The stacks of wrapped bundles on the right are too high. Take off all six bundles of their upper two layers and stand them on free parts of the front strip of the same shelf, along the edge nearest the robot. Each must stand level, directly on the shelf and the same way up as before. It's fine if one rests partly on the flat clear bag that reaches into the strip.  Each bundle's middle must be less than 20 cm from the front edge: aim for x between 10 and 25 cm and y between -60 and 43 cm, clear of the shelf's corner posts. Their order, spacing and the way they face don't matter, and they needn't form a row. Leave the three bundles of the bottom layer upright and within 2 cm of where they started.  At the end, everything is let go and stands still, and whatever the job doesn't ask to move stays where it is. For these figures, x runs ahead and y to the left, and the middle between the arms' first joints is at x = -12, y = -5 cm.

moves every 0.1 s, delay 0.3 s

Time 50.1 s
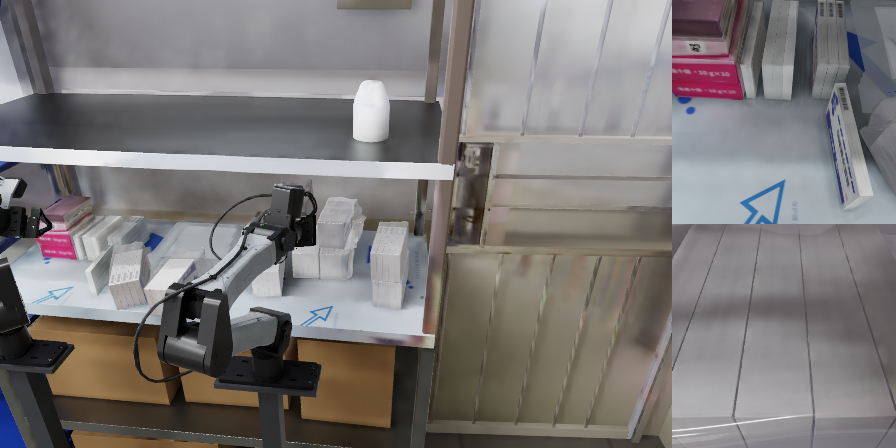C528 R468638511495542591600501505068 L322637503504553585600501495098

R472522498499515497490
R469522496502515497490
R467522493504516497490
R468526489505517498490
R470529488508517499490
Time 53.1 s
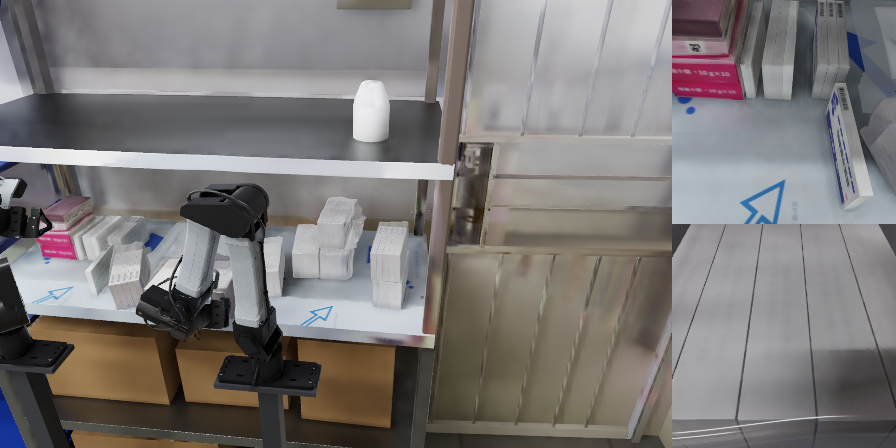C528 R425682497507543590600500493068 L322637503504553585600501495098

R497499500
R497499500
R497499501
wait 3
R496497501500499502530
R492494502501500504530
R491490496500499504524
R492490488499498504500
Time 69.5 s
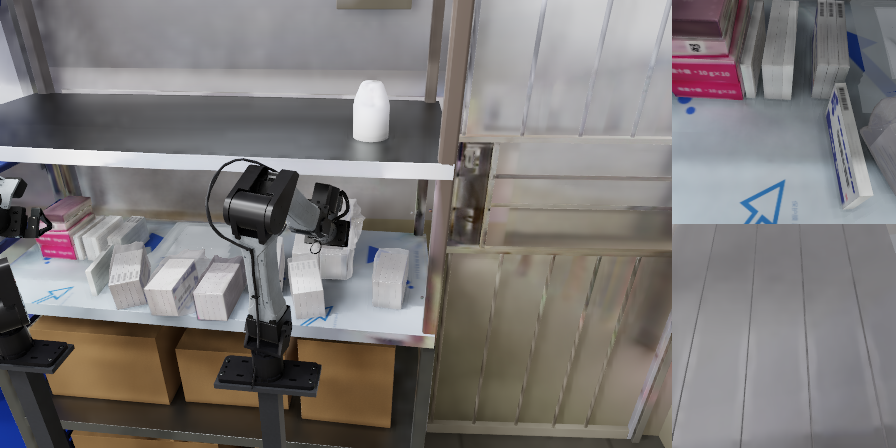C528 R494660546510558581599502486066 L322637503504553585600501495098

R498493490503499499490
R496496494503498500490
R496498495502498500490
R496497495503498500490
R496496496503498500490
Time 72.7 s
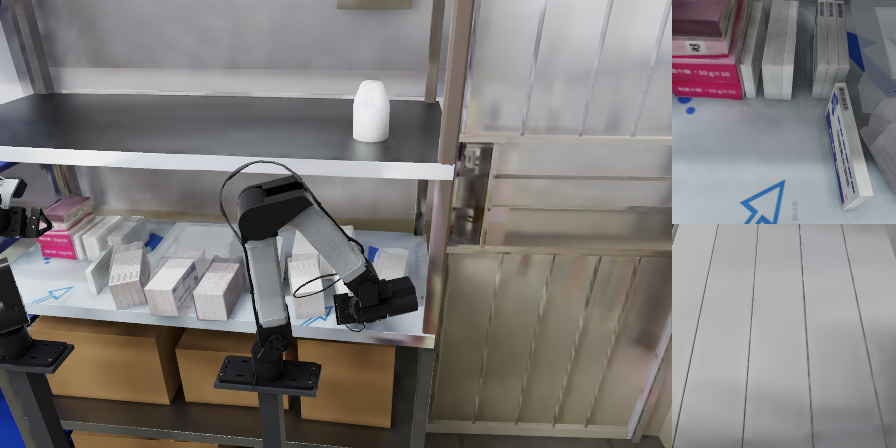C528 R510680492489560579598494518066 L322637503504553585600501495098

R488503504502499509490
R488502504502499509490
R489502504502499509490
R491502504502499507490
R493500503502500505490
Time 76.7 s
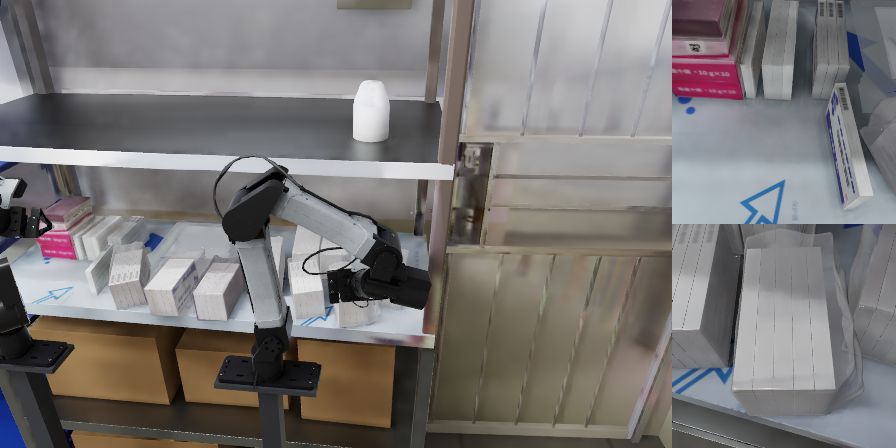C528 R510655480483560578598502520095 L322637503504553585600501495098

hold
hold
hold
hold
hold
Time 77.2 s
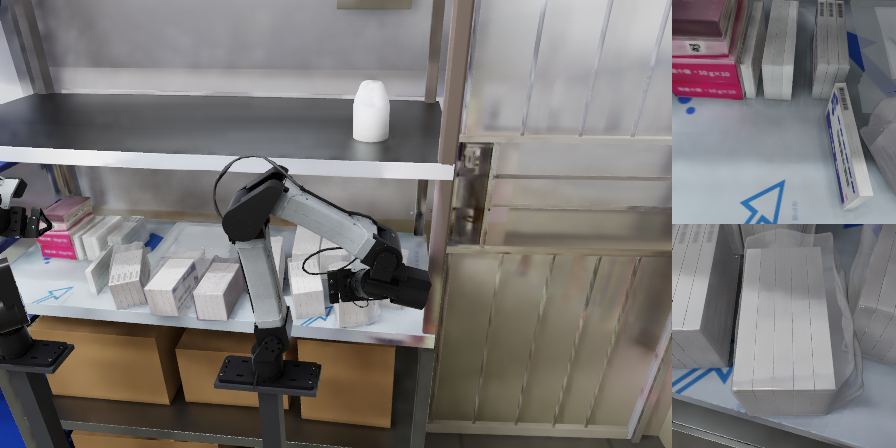C528 R510655480483560578598502520095 L322637503504553585600501495098

hold
hold
hold
hold
hold
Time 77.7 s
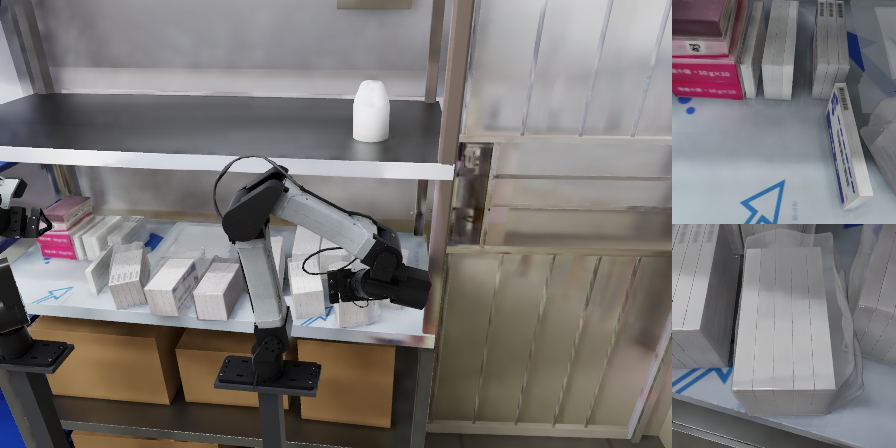C528 R510655480483560578598502520095 L322637503504553585600501495098

done
